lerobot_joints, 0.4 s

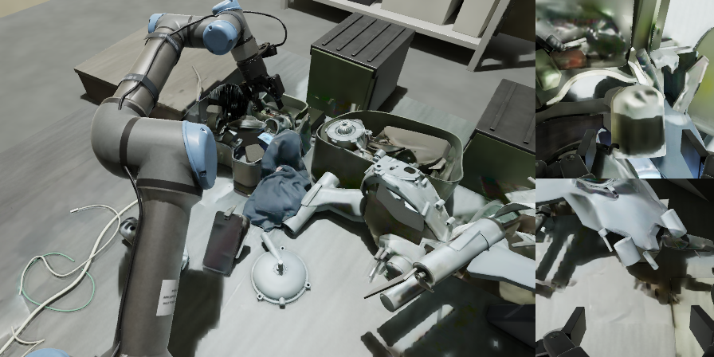R joints -71 -55 -112 -76 83 14, 379 -386 412, 47 2 -88, 4 -100 0, 88. L joints -61 -150 -26 -105 65 22, 832 510 153, 6 -46 -88, 12 -88 47, 72. Camera 136 0 822, 52 39 -76, 60 -80 1
{"right_j1.pos": -71.3, "right_j2.pos": -54.7, "right_j3.pos": -112.3, "right_j4.pos": -75.9, "right_j5.pos": 82.9, "right_j6.pos": 14.0, "right_grip.pos": 100, "left_j1.pos": -61.3, "left_j2.pos": -150.3, "left_j3.pos": -25.6, "left_j4.pos": -104.8, "left_j5.pos": 64.5, "left_j6.pos": 22.4, "left_grip.pos": 83}

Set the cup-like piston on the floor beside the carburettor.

{"right_j1.pos": -71.3, "right_j2.pos": -54.7, "right_j3.pos": -112.3, "right_j4.pos": -75.9, "right_j5.pos": 82.9, "right_j6.pos": 14.0, "right_grip.pos": 100, "left_j1.pos": -61.9, "left_j2.pos": -149.5, "left_j3.pos": -29.6, "left_j4.pos": -100.8, "left_j5.pos": 64.1, "left_j6.pos": 20.6, "left_grip.pos": 82}
